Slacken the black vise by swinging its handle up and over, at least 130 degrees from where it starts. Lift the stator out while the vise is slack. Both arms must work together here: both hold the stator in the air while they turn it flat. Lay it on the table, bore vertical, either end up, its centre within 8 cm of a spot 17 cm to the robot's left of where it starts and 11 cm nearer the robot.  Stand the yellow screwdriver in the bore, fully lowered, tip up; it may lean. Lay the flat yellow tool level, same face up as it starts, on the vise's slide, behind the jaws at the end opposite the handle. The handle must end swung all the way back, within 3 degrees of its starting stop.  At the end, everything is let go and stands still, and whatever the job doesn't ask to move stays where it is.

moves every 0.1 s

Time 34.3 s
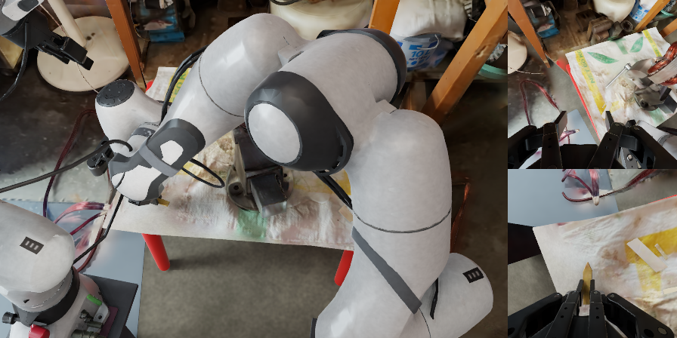C557 R444739387502600499537500593013e523599341 L412675433539588526583478449060e380589300

R548475467501519502490 L516530536494514493484
R551477469501520502490 L516531536494515493491
R552478470501521502490 L517531534494515493493
R555477474501521501490 L519531532493515493493
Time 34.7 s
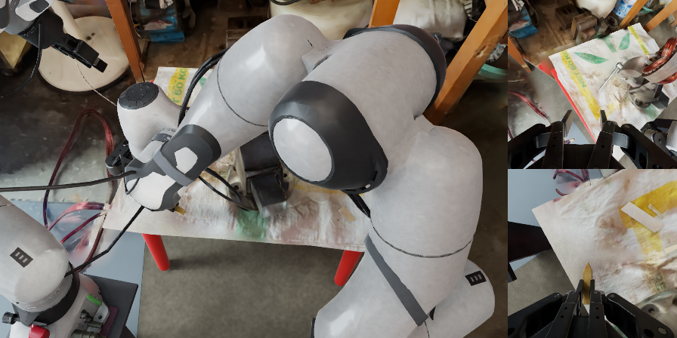C557 R456734380501600498552501585013e529591331 L417685441550585515573468440046e381584319

R556477477502521501490 L520532529493516493492
R556477481503521501490 L520531528493516494494
R557478486503521501490 L521532526493517494495
R558478490503521501490 L522533525493517495495
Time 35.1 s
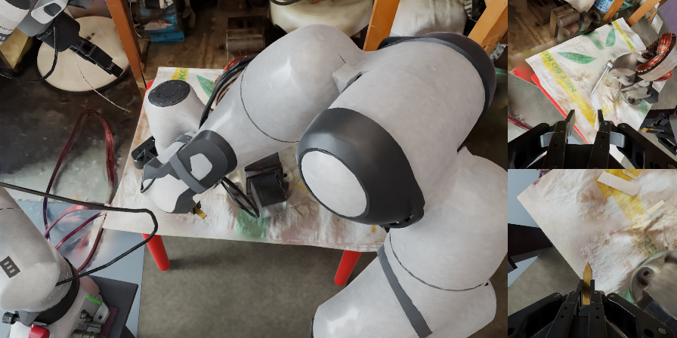C557 R469729376501600497567502574013e535585319 L424694445560580501559457432037e392583339

R558479493503521500490 L522534525494517495500
R558480499503521500490 L523535524494517496500
R558480502502521500490 L524537522494517496500
R558481504502521500490 L524537520493517495500
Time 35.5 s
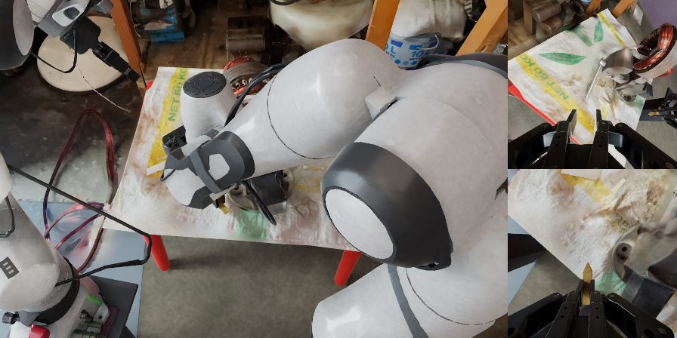C557 R483724378500600499579501561013e540582308 L432703450564576487545450427034e411588359

R557482507501521499490 L525537517493517493500
R555484510501521499490 L527537515493517492500
R550486510501520500490 L526535513493516492500
R544491509500519500490 L529534511493516491500
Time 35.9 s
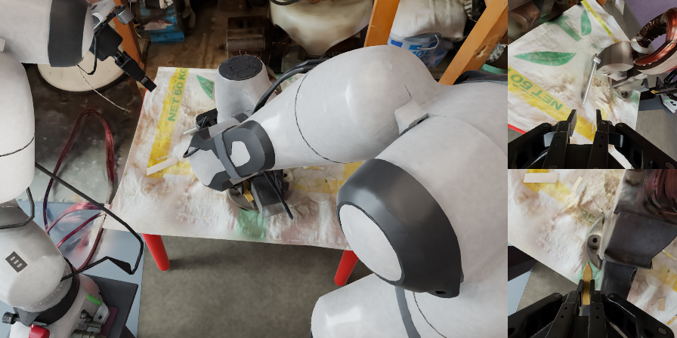C557 R497719384500600500589500546013e544581302 L440714452565570472530442424034e422599374

R540495508500518500490 L531533509492516490500
R533498505500515500490 L530529508493515491500
R527501503500513500490 L529527506493514491500
R522503500500511500490 L527523505494513492500
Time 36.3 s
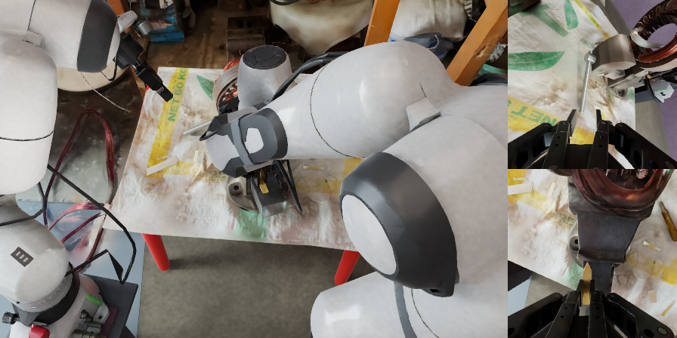C557 R505719388500600500594500535013e545581302 L449724452565563458514435425034e426610385

R518505499500509500490 L524519504495511492500
R515505498500507500490 L518514505496509493500
R512506497500506500490 L515510504497507494500
R509507496500505500490 L512507504497505494500
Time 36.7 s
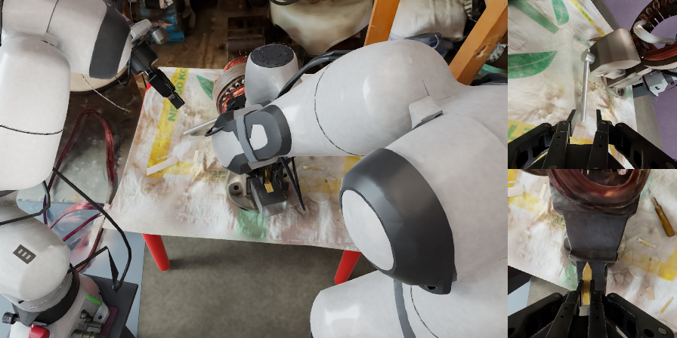C557 R507719389500600500595500531013e545581302 L455729451563559450505432426034e427617391

R508508496500504500490 L512504503497504495500
R507508496500504500490 L511503503498504495500
R507508497501504500490 L510502502498504495500
R507507498501504500490 L508501502498503496500
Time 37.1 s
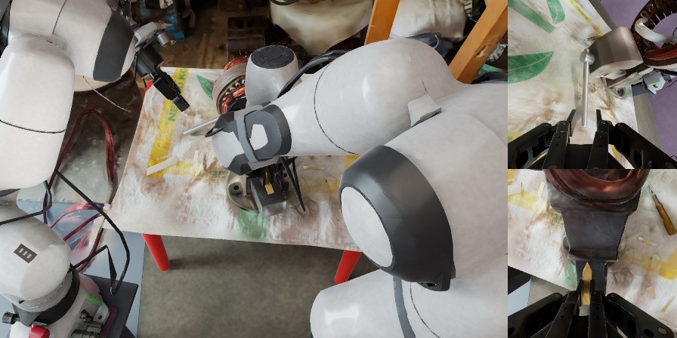C557 R508720388500600499595501531013e545581303 L457732451563557447501431427034e428620393

R507506498501503500490 L508501501498502496500
R507506498501503500490 L508501501498502496500
R507505498501503500490 L507500501498502496500
R505505498 L506498502499501496500
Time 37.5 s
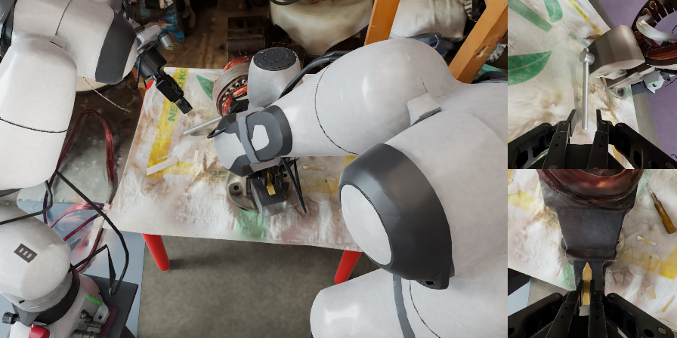C557 R509721388500600499596500529013e545581303 L459733450562556446500431428034e428622393

R503503498 L504497502499501497500
L503496503499500497500
L503496503499500497500
L503496503499500497500
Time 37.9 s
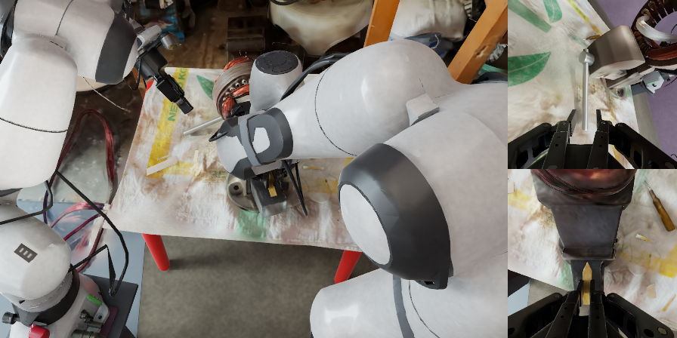C557 R509722388500600500596500528013e545581303 L459733450563556446499431428034e428622394

L502497502
L501498502
hold
hold
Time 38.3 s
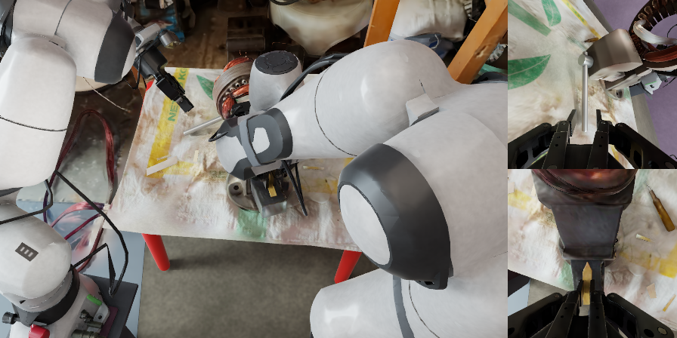C557 R509722388500600500596500528013e545581303 L460732451564554445497430428034e427623394

hold
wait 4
R500500500 L502501498
R500501500 L504503496
R500504499 L509508492
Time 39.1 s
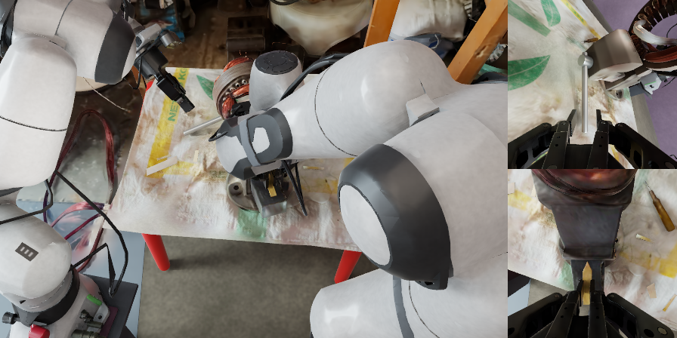C557 R509722388500600500596500528013e545581303 L460732451564554445497430428034e428623395

R500507499 L514513488
R500511498 L519519483
R501515497 L523524479
R501518497 L523526479
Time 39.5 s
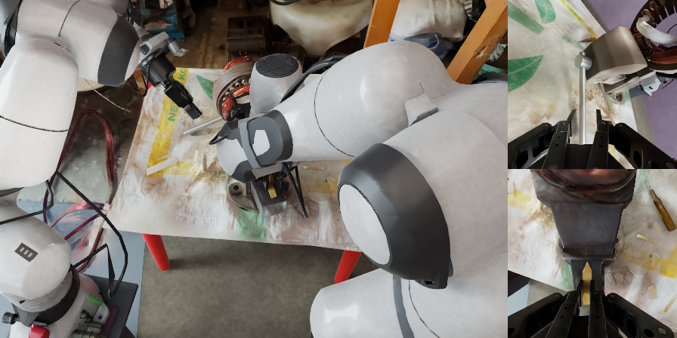C557 R509723388500600500596500528013e544581303 L466736447564552443495429430034e429624394

R500520498499499500490 L521525480502500503500
R500518499 L515519485502500503500
R500515499 L509514489502499503500
R500511500 L503508494502498503500
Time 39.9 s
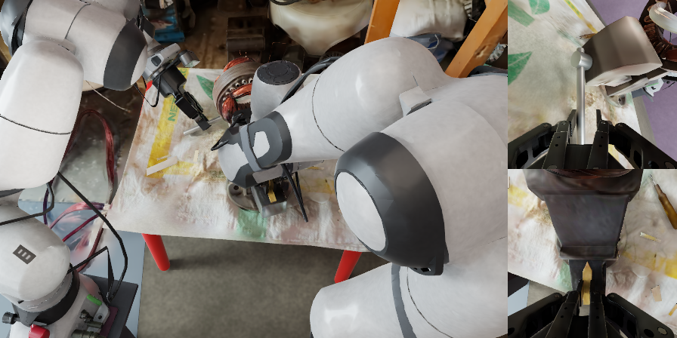C557 R509726387499600500596501528013e544581306 L471741442563551442495428430034e432625393

R501509500 L499504496501496504500
R501507501500499499517 L496497495499494506500
R501506501500499499517 L495490493496491508500
R501506500500499499517 L493482493492487511500
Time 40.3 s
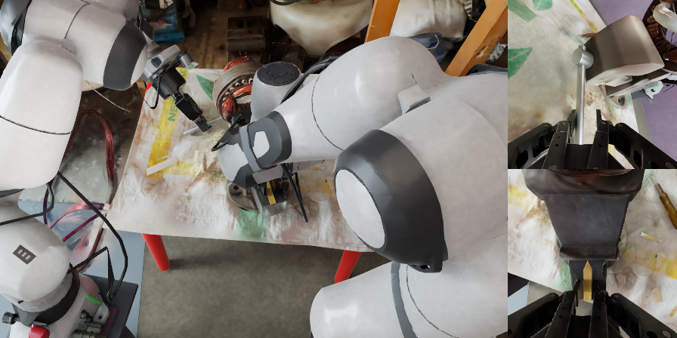C557 R509726387499600500596501528026e544581307 L471741442564551443500426433034e432624393

R501506500500499499508 L492475494489484513500
R501502500 L493470493487482514500
R501497501 L493466491485482515500
R501487502500499500500 L494464490484481515500
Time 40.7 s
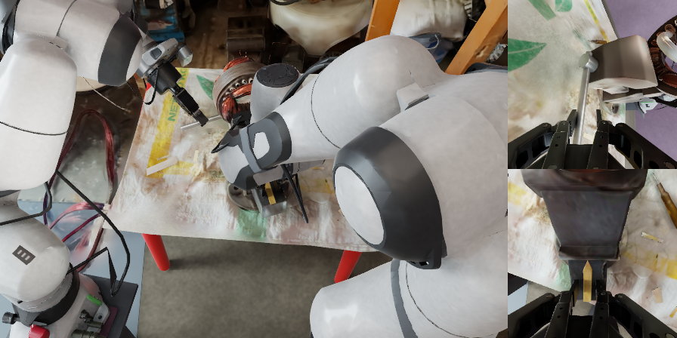C557 R509727387499600500596501529030e544581307 L470735443567552446518419444035e431620391

R501478503501498501500 L496464490483481515500
R502468506502495504500 L498465489482482514500
R503460507503492507500 L500466488482482514500
R504457509504488511507 L502467488481482514500
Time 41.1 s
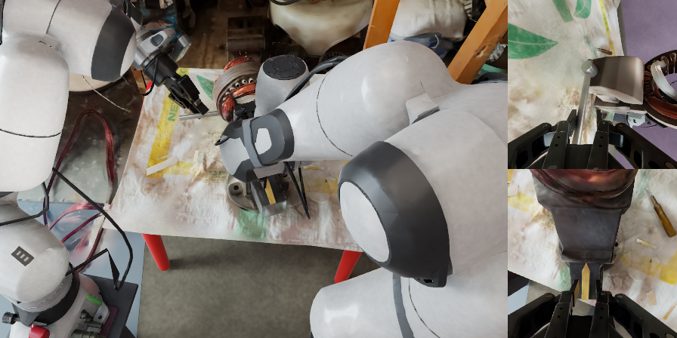C557 R510721390496600503595503532031e545581302 L469728444568553450538415463035e430615388

R503457509505485514507 L504468488480482514500
R503461510505483517509 L506469488480482513500
R503465510506481518500 L507470487480483513500
R502469511507480519507 L508470487479483512500
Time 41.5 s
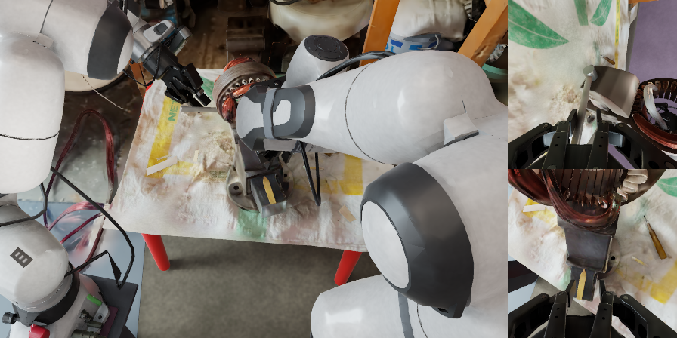C557 R513711396481598509588513546041e549581296 L471723446570553452553417485035e430612386

R501471512507479520505 L510470487479483512500
R499472514507478521509 L511470487479483512500
R498472517508478521500 L513470487479483511500
R497472522508478522508 L514470487478483511500
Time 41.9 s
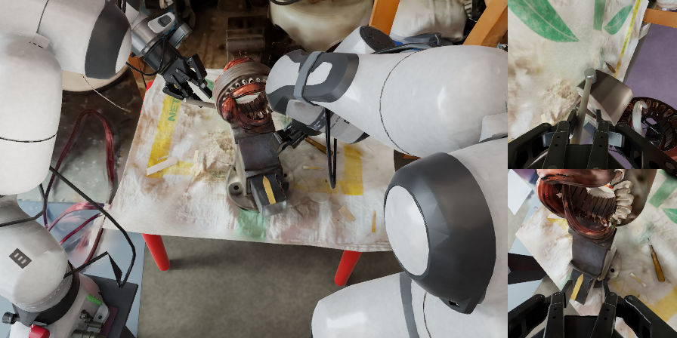C557 R516706401462592510574524563051e554581296 L472719447571553453564424510035e430610384

R496473525509478522500 L515471488478483510500
R496476528509478522507 L517471488478483510500
R497479531509478522500 L518472489478483510500
R498482534509478522508 L519472489478483510500
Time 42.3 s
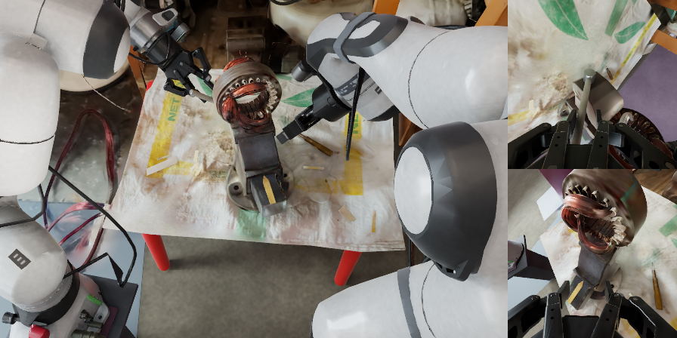C557 R518699406442581508555531577059e557581301 L475715448572553455569437535035e430609383

R499484537509479521500 L520472490478484509500
R500485539510479521505 L522473492478484509500
R501487540510479521500 L522473494478484510500
R502488541510479522500 L524475496478485510500
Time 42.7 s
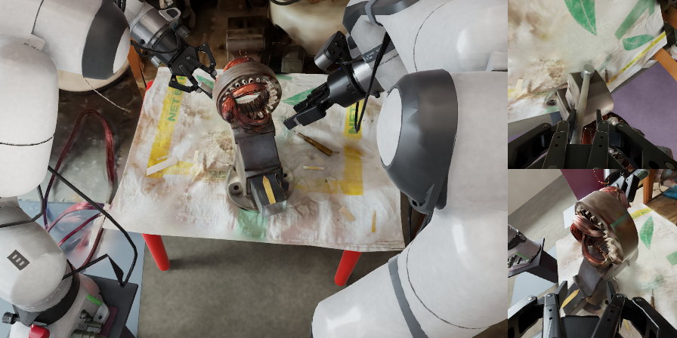C557 R520696414427568501533534588064e555583315 L479712448573551455567454558035e430608382

R504489542511479522500 L526475499479486511500
R506490543511479522500 L528476501479487511500
R506491543512479522500 L530478503478487512500
R507492544512479522500 L533480505478487512500
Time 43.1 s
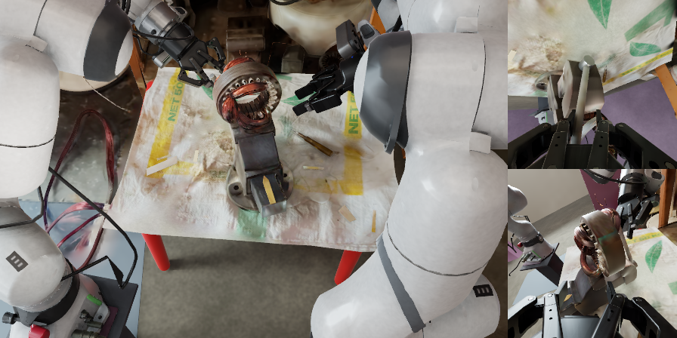C557 R523694423415553492510531595064e554589334 L485707448573550453563476574035e432608381

R507493544512479522500 L535484508478487512500
R506493543512479521500 L537489511478488512500
R505493542512479521500 L538493512479488512500
R504492538511481519500 L539498514479489513500
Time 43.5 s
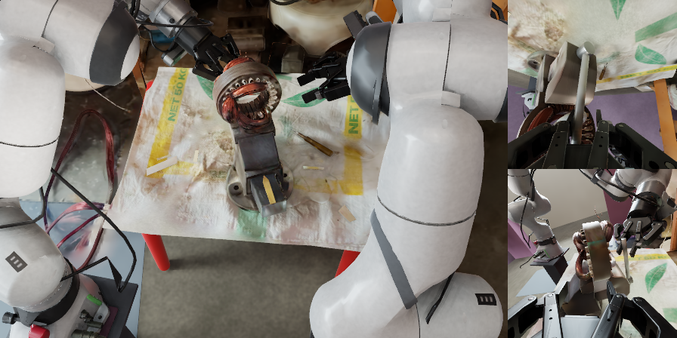C557 R526694432410538480488523597064e557601352 L494704450573548451555500583035e434610382

R504492534510483518500 L540502515479489513500
R502491527509487515500 L540507515480490513500
R501490522508490512500 L540511515480490513500
R499489516507493509500 L538515515481491513500
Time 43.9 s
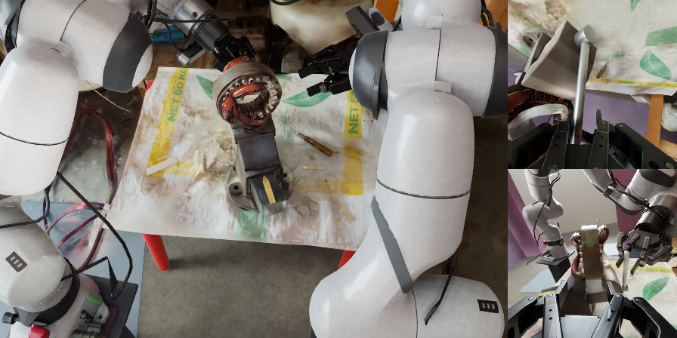C557 R528695438409529472476517596064e560612362 L505706452572546448546524586035e437616385

R498487511506494507500 L535518515482491512500
R496485508505496506500 L529519515485492511500
R496485506505496505500 L524519514487493510500
R496485505505497505500 L516516512491494508500
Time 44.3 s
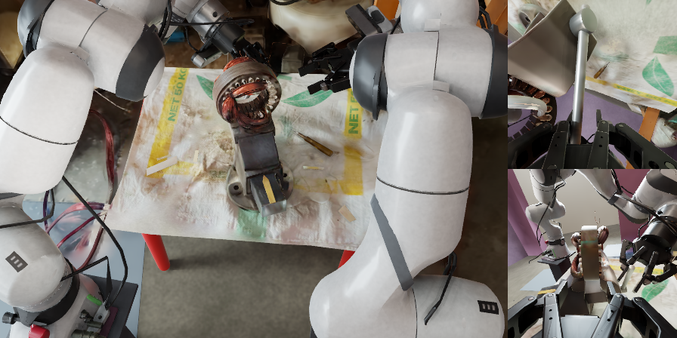C557 R528695439409528470474515595064e561615364 L513710454572544446537542583035e440623388

R496486505504497505500 L511513511493495506500
R497489504503498504500 L506510510496496505500
R499494503502499503500 L503508510498497503500
R500498502 L500505509500498503500
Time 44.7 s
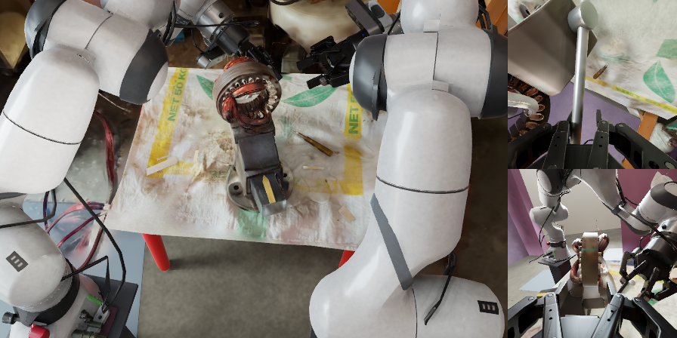C557 R527692440408526469471511595064e561615364 L515711454571544445534546582035e441626390

L497503509500498502500
L490498512500498502500
L483493515500498502500
L479490519501498502500
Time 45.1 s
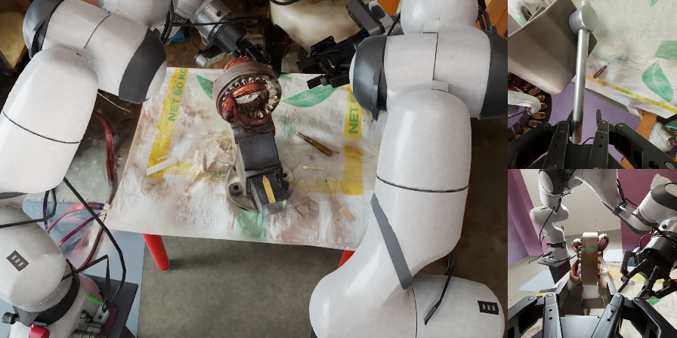C557 R527692440408525469471511595064e561616365 L514710456572543445534547582035e440626390

L478489519501498503500
L480491517501499503500
L483493514501499504500
L486495511501500504500
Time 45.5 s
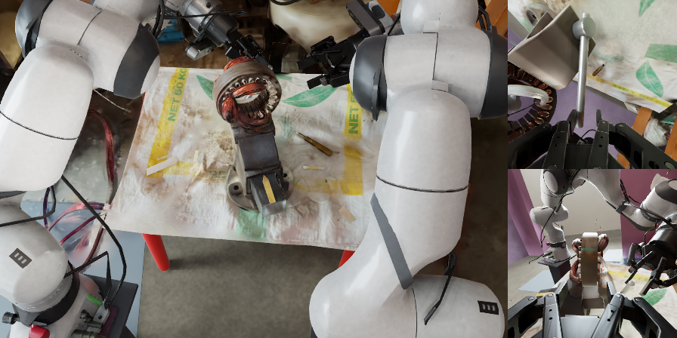C557 R527692440408525469471511595064e561616365 L509707460573542447533546582035e437626392

L488497509501500505500
L489498506500500505500
L490498505500501505500
L489498505500501504500
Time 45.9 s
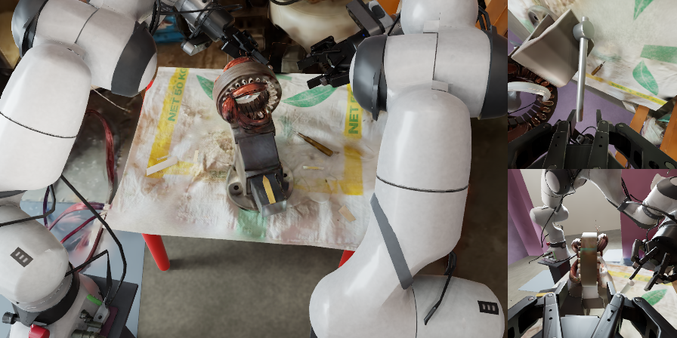C557 R527692440408525469471511595064e561616365 L507705462574543447533546583035e436626393

L490499504500501504500
L491501503500501504500
L493503502500501505500
L495504501500501505500
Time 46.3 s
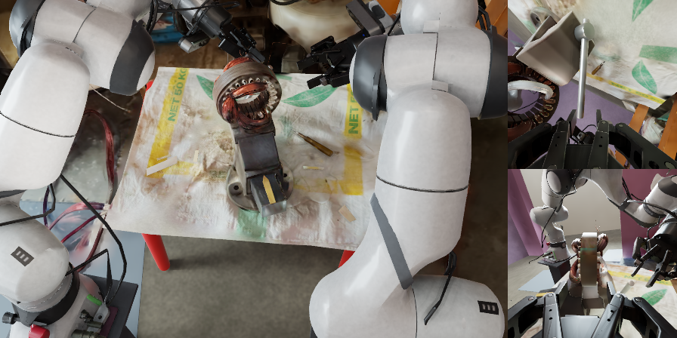C557 R527692440408525469471511595064e561616365 L505704463574543447533546583035e435626393

L496504500500501505500
L496504500500501504500
L497504500500501503500
L498503501
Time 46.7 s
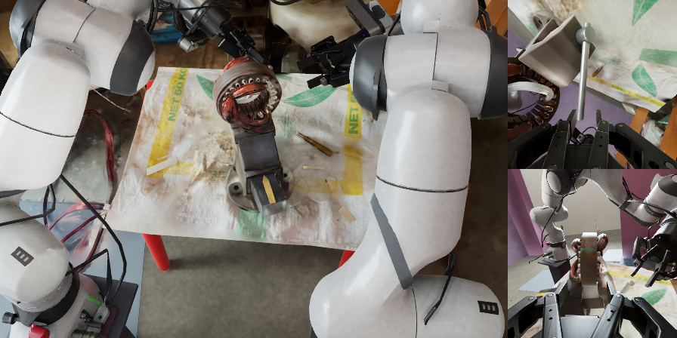C557 R527692440408525469471511595064e561616365 L505705463572544447532547582035e435627393

L498502501
hold
hold
hold
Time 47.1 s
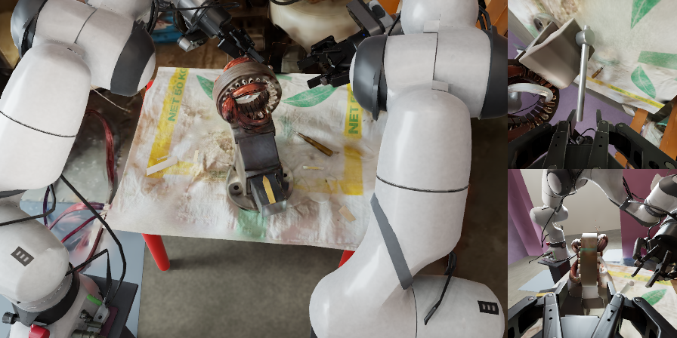C557 R527692440408525469471511595064e561616365 L504705463571545447532547582035e435627393

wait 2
L496500496502501500500
L491500493504501500500
L479501485509503499500
L469500477513504497500
L470497475512504496500
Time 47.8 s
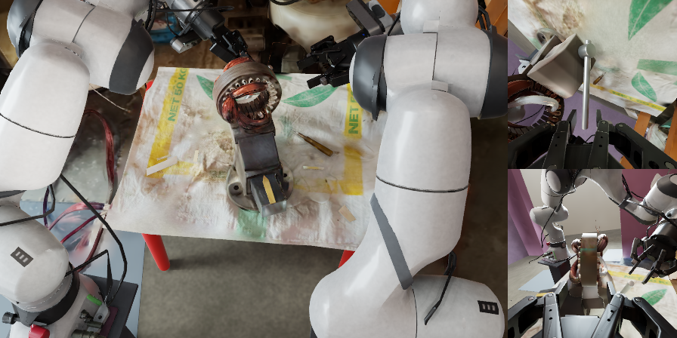C557 R527692440408525469471511595064e561616365 L498707461569549446536542583035e435624392

L468496472514503496500
L466497470516503496500
L464499466517504496500
L473498469514502496500
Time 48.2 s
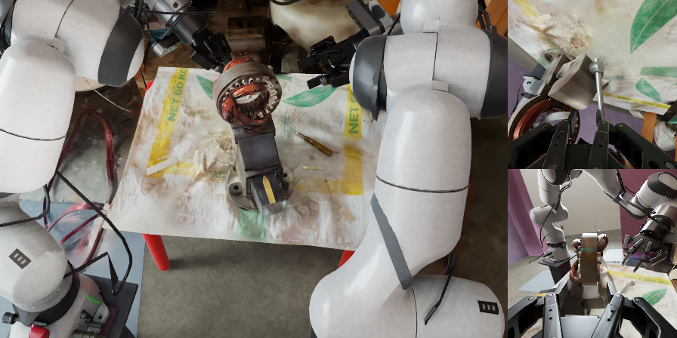C557 R527692440408525469471511595064e561616365 L487707456567554449541531586035e433615387

L472498467515503496500
L470499465516504496500
L465500462518505496500
L475499468514503496500
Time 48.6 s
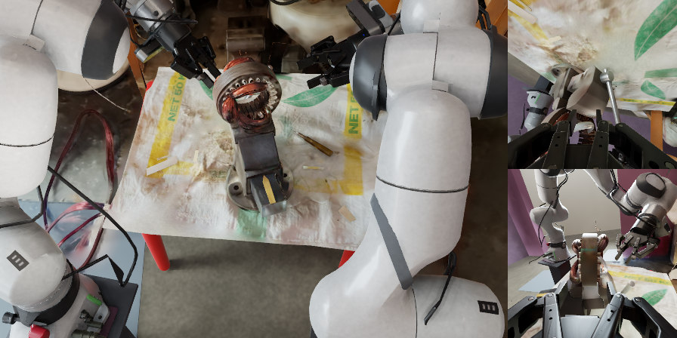C557 R527692440408525469471511595064e561616365 L477707450566559452546518587035e430606380

L475497465515504496500
L473498462517506497500
L476498464516506498500
L476495460518508499500
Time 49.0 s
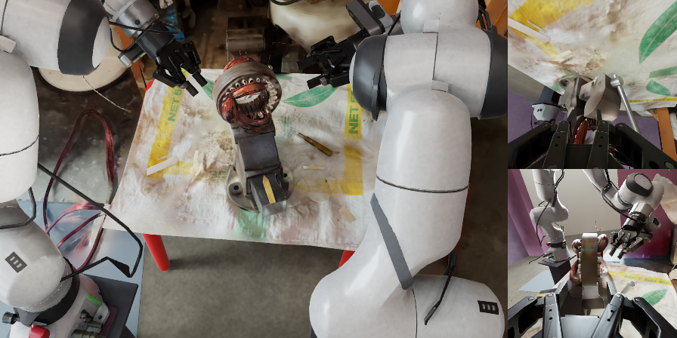C557 R527692440408525469471511595064e561616365 L468707444563564457552507585035e425599373

L476494457520510501500
L480491455521512503500
L485488453522514504500
L493485454521515506500
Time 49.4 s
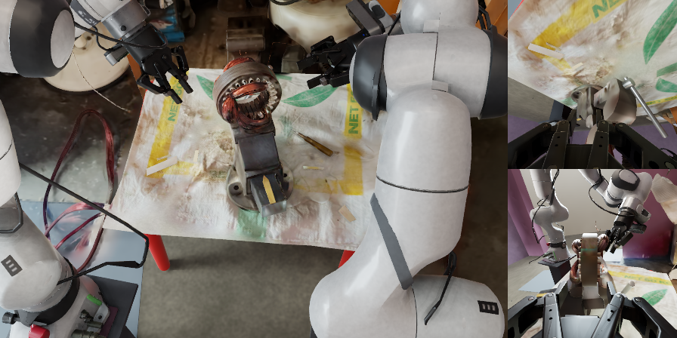C557 R527692440408525469471511595064e561616365 L460705436553575462562496578035e418590361

L500484455521515508500
L506483457520515509500
L511483458519515511500
L514483459518515512505
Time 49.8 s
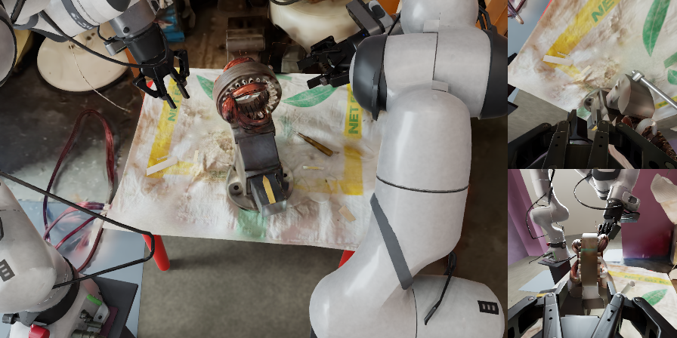C557 R527692440408525469471511595064e561616365 L460700428537588469575492566035e408583347

L515483461518515512505
L515484462518515512506
L514484463518515512500
L513485463519516512500
